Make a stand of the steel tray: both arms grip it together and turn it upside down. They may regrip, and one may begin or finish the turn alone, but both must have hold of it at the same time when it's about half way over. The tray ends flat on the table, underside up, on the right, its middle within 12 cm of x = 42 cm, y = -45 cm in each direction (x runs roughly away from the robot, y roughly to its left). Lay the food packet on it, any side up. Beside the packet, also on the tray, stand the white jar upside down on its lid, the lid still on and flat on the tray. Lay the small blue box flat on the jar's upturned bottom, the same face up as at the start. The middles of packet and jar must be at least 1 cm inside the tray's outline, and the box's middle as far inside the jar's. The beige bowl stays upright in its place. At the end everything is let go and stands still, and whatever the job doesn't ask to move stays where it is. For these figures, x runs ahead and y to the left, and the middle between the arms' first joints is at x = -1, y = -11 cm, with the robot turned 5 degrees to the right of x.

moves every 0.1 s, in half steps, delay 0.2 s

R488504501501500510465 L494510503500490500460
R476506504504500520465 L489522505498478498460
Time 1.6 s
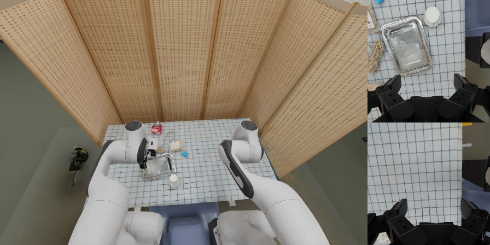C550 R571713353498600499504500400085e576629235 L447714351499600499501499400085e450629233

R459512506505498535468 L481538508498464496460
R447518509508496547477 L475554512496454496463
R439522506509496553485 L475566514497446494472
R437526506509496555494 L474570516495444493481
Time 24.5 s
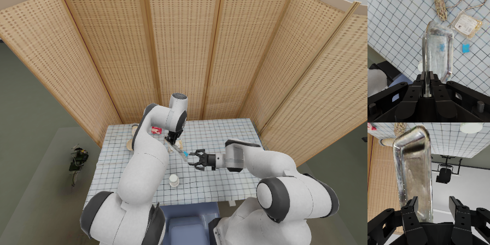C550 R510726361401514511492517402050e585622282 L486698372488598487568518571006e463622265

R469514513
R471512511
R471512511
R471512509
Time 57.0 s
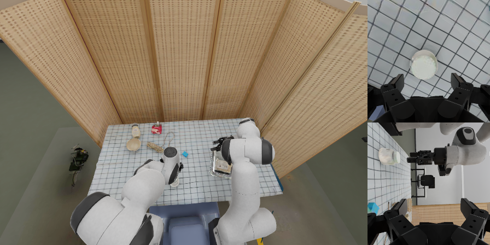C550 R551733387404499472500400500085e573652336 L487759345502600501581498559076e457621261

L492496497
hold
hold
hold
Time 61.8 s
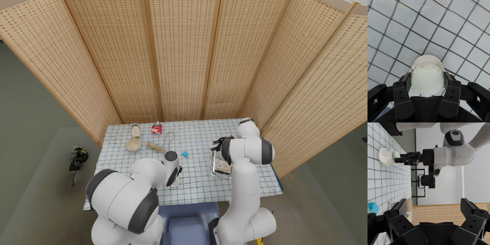C550 R551733387404500472500400500085e572652335 L485772346500600500581500559051e458622279

L498500496500500500460
L498500496
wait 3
L500466498
L500434500500500498490
L519422514506500480490
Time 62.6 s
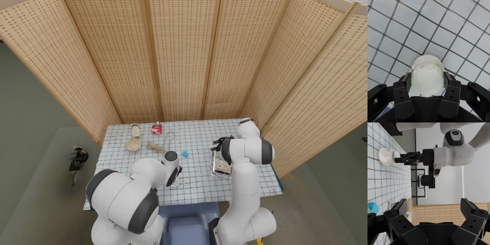C550 R551733387404500472500400500085e572652335 L485772346500600500581500559051e458621276

L535418531511500465490
L546428540516500453490
L551442539515502449490
L552452541517502447490
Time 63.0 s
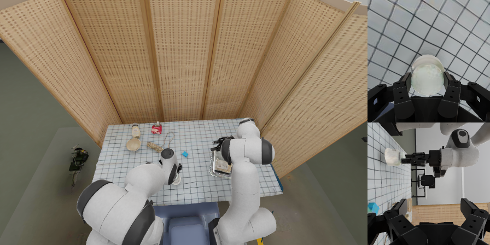C550 R551733387404500472500400500085e572652335 L489763349514599503579487559051e455621269

L554456547517502447490
L555456555519500448490
L557454561519500448490
L561454562519500446490
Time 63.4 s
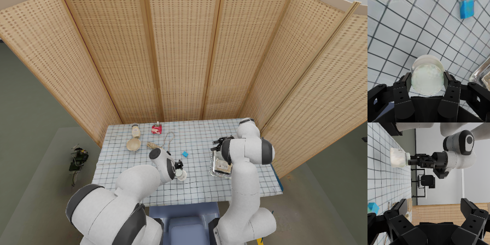C550 R551733387404500472500400500085e572652335 L495757352540591510572462557051e450621267

L562454564517502445490
L562456566517502445490
L560458568517500445490
L558460570517500445490
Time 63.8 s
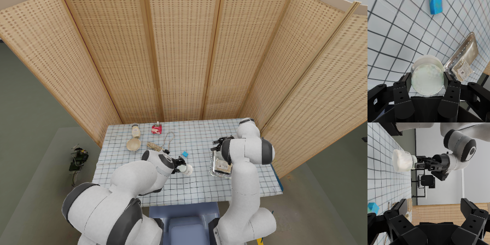C550 R551733387404500472500400500085e572652335 L503750358564575518558438553051e448621270

L556462569517500447490
L552464571517500447490
L550464573517498447490
L546466572517498445490
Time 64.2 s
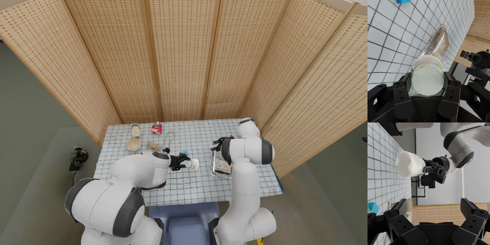C550 R551733387404500472500400500085e572652335 L512743364582553522538421547051e449621276

L542470570517498449490
L529482561511498463490
L525488557511498469490
L523486552509498471490
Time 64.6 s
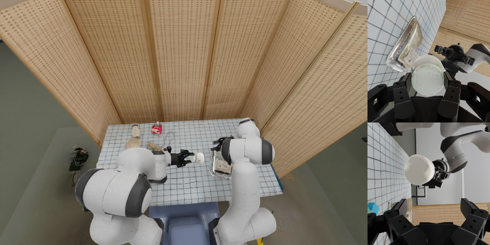C550 R551733387404500472500400500085e572652335 L518738370592528526516410541051e452622285

L522484548509498471490
L518488544508500475490
L512494539506500480490
L511496537506498482490
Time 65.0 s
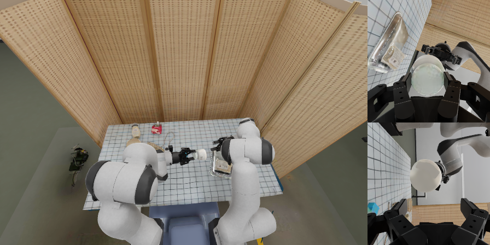C550 R551733387404500472500400500085e572652335 L522735373595515527504407537051e455624293

L509494535506498482490
L511492533506498482490
L511492533506500482490
L509494533505500484490
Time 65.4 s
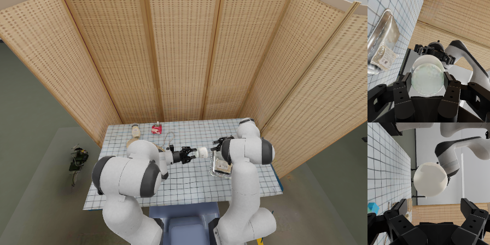C550 R551733387404500472500400500085e572652335 L524734376596507527497406535051e457626297

L505498529503500488490
L504500526503498492490
L502500522501498494490
L502500520
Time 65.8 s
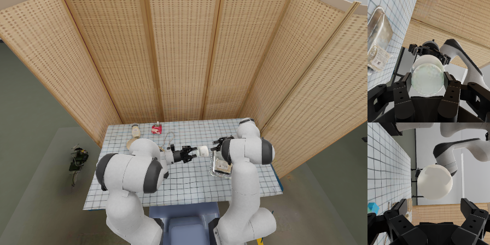C550 R551733387404500472500400500085e572652335 L525733377596502527493406534051e458627300

L502498518
L502498518
L501500516
L501504512
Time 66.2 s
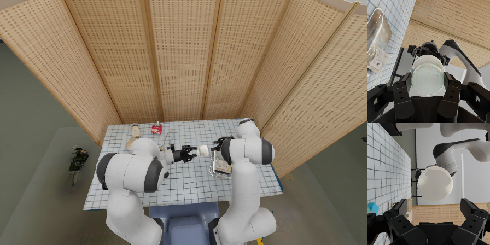C550 R551733387404500472500400500085e572652335 L525732378596501528492406533051e458628301

L501504506
hold
hold
hold
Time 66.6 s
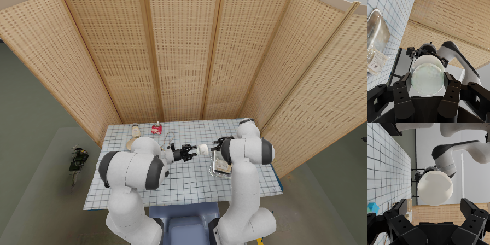C550 R551733387404500472500400500085e572652335 L525733380596500528490406533051e458629303

L500496498
L498496498
L498496498
L498496498
L498496498
L498496498
L498496498
R479496488 L498496498
R456494478 L498496498
R438492472
R434492474
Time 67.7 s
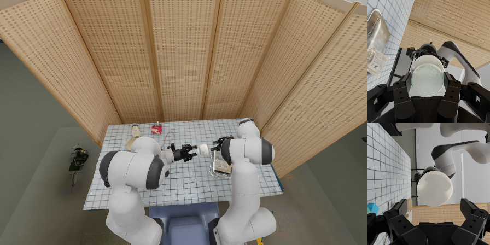C550 R550733386404500472500400501085e571651334 L525733380596500528490406533051e459629303

R440492478
R451494485 L498502496
R467494491 L498502496
R476496496
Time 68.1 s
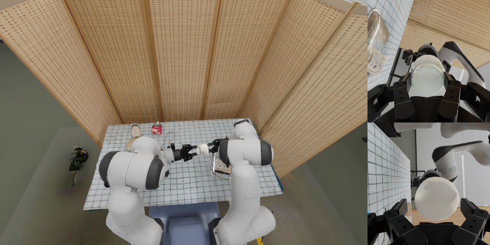C550 R539732382405500470499400501085e568647331 L525733380596500528490406533051e458629303

R480496498
R480498500
R478498500
R476498500
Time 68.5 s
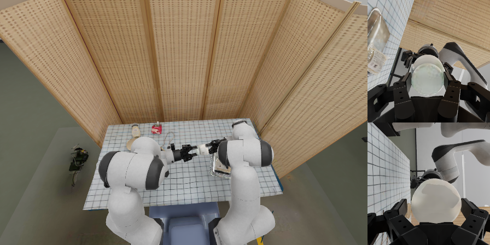C550 R537732381404500471500400501085e567645330 L525733379596500528490406533051e458629303

R476498500
R482496502
R486496503
R491496505
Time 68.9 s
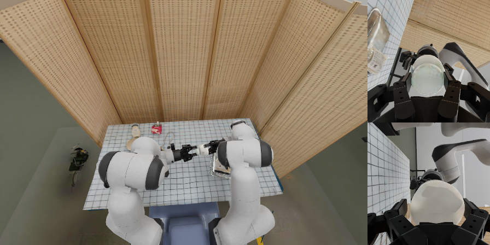C550 R535732380404500471499400501085e566645329 L525733379596500528490406533051e458629303

R493498505
R495498508
R495498508
R495498506
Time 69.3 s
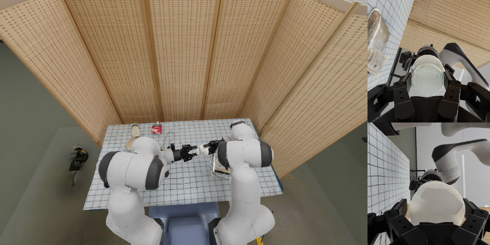C550 R534732380404500471500400500085e565644328 L525733379596500528490406533051e458629303

R496498504
hold
hold
R504498502
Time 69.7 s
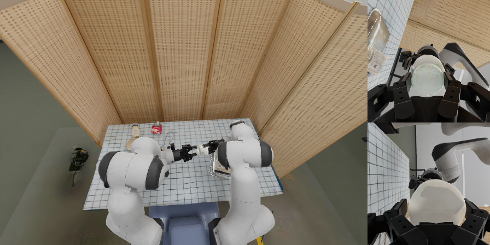C550 R533732381404500472500400500085e565644328 L525733379596500528490406533051e458629303

R504498502
R504500500
hold
hold
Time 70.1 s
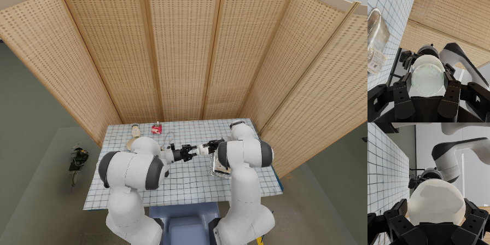C550 R534732381404500472500400500085e566644328 L525733379596500528490406533051e458629303

hold
hold
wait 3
R500500500500500500460
R500500500500500500460
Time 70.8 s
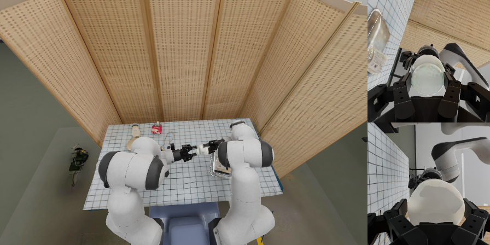C550 R533732381404500472500400500085e566644328 L525733380596500528490406533051e458629303

R500500500500500500460
R500500500500500500460
R502498500500500500460
R502498500500500500460
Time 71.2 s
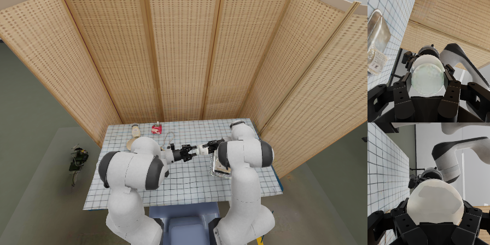C550 R533732381404500473500400500070e566644328 L525733380596501528491406533051e458628303

R502498500500500500460
R502498500
R502498500
R502498500
R502498500
R502498498 L502498500500502498524
R502498498 L502498500500502498524
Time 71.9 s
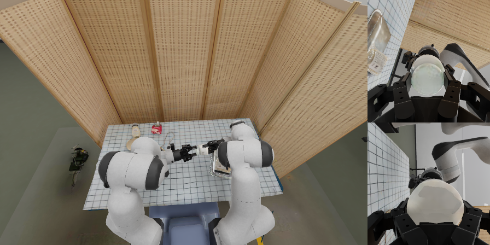C550 R533732381404500473500400500070e566644328 L525733380596501528491406533051e458628302

L502498498500502498524
L500502500500500500517
L500504502500500502509
L500504502
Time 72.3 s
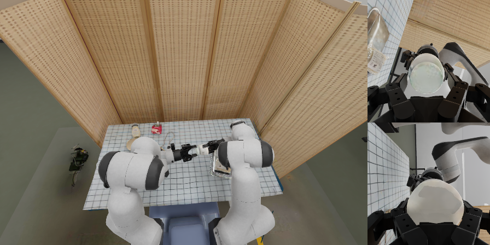C550 R534732381404500473500400500070e566644328 L525732379596500527490406533075e458628302

L500504502
L500504502
L500504502
L500504502
L500504502
L500504502
R527502509 L470506495500500504485
R555502517502498496490 L441508489497498506485
R559504517 L439506488497498506488
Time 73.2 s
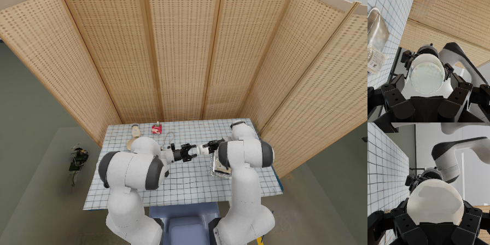C550 R534732381404500473500400500070e567644328 L524733379596501526492406533067e458628302

R568516522506498480490 L446516497490494517500
R570530525509496467490 L461524504485492531500
R566540526512496453490 L477528512482492541500
R560542528515496445490 L485528513480492546500
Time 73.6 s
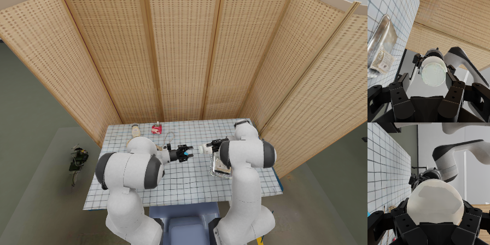C550 R543732383404506474494400498070e568643327 L517737380595510528499407536060e456627300

R552536527515496441490 L493528515479494548500
R548532527517496441490 L496530518477494548500
R548532525517496441490 L496534520477494548500
R550532523517496441490 L494540522477492548500
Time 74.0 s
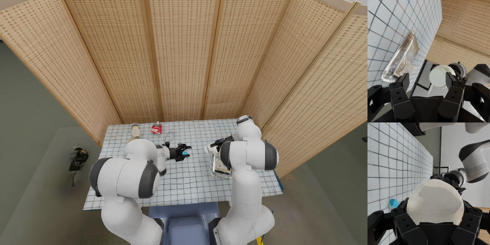C550 R553738387410536475465407490070e567639323 L513743383587540529523415547060e456625294

R552534521515498443490 L494544522477492548500
R552534519515498443490e501464448 L494546522477492548500
R552534519517500443490e503464446 L494548522477492550500
R552532519517500443490 L494554524477492550500
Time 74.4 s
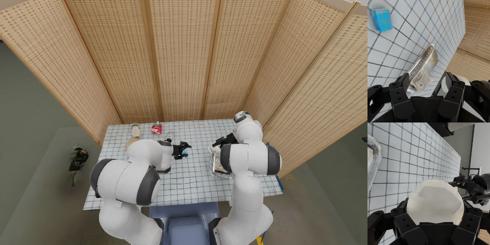C550 R559742390422559477443419484070e565635317 L512748386575561527540427556060e457624292

R553528517519500446490 L494560526475492550500
R553526517519498446490 L493564528475492550500
R554526519519498446490 L493568528475490550500
R554526521519498446490 L491568527475490550500
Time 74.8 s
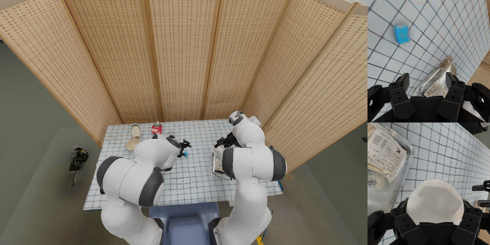C550 R567747392442579483423439479070e565631311 L510753390555581521555446564060e461626294

R554526523519498444490 L491570527475490552500
R556526523519498444490 L487568527477488552500
R556524525519498444490 L485568529477488552500
R556522527519498446490 L486568525475488550500
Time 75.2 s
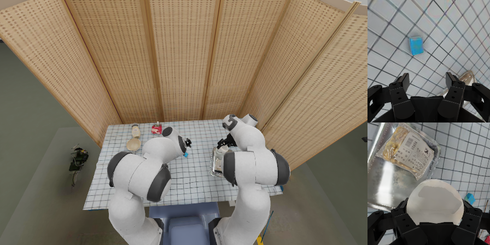C550 R576752395466593489410465475070e564629306 L508759394530594513565470570060e467629299

R552534527519498450490 L486564521476490546500
R548546527516498453490 L484558519476490540500
R536558521513496465490e461522531 L487546513483494529500
R530562519508496475490e460528540 L487534505486496517500
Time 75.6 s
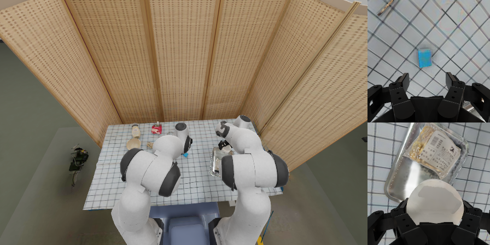C550 R582756397489599497404488474070e561629305 L507765397508600505566491575060e474633304

R522560520506496482490 L488526499489496511500
R518552522503498486490 L489520493491496507500
R516538526505498490490 L489516489491498505500
R514534527505496492490 L491516487491498505500
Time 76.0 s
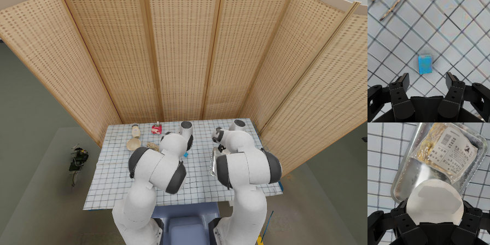C550 R584764396497600498404496473070e558631307 L507768400502600503565496576060e478636307

R511530529505496494490 L493514489494498503500
R511528529505494494490 L497510494
R511528529507494495490 L498506498
R511528531507494495490
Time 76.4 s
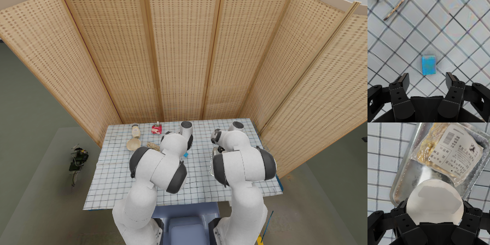C550 R584768395498600497403497475070e556632310 L506770398500600500565500576060e479637307

R509528531506494497490
R509524529504494496490
R509518529505494494490
R509512531505494494490
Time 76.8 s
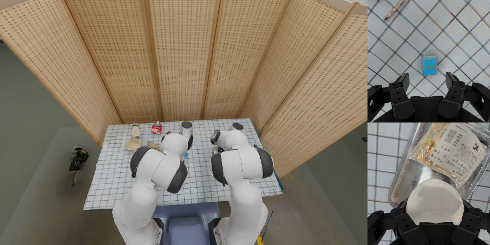C550 R584771395498600498403497475070e555634311 L506770398500600500565500576060e479637308

R509510533507494495490
R509508533506494497490
R507508533506494497490
R508508527504494496490
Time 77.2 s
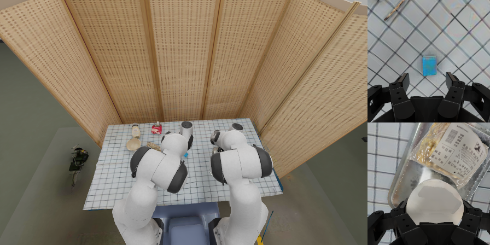C550 R585771397498600499403498474070e554635313 L506770398500600500565500576060e479637308

R506508519502496496490
R505506511
R502502504
hold
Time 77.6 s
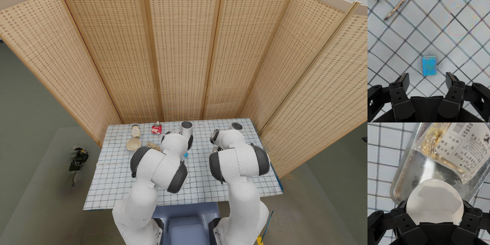C550 R586772399500600500404500472070e553636314 L506770398500600500565500576060e479637308

R498496498
R498496498
R498496496
R498496496
R498496496
R498496496
R498496496
R498496496
R498496496500500502515
R498496496500500502515
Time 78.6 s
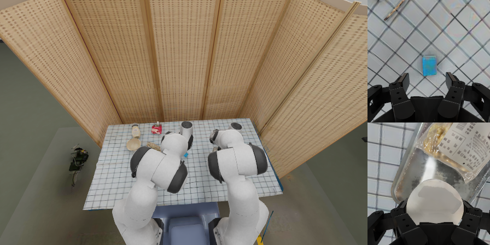C550 R586773400501600500404501472070e553636315 L506770398500600500565500576060e479637308

R498498496500500502515
R498498496500500500510
R499500494
R498502496
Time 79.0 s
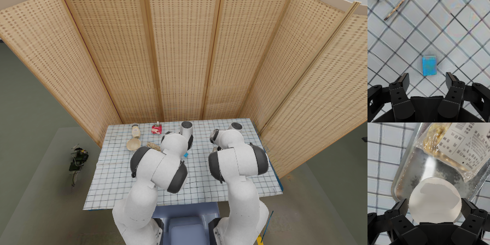C550 R586772400500600501404500472085e553636314 L506770398500600500565500576060e479637308

hold
hold
hold
hold
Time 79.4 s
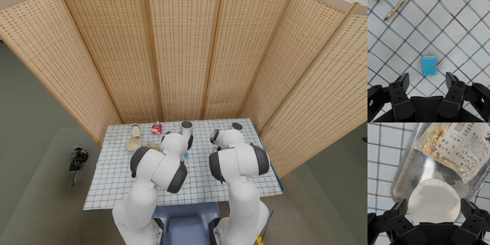C550 R585772399499600500404500472085e554636314 L506770398500600500565500576060e479637308

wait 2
R502472500 L502522504500498500500
R502442500 L501544510500496500500
R513418489 L503564512
R516404475 L503580516500496500500
R517410465495504506500 L502582520
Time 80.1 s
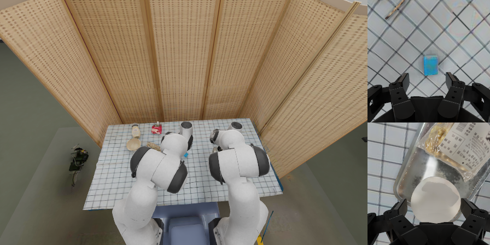C550 R587767401503600502405503470085e555634311 L506772397500600499564501577060e480638309

R531430447495504508500 L504570524
R544450434495504508500 L506554527
R553464425495504508500 L507542529
R556470421495506508500 L507532529
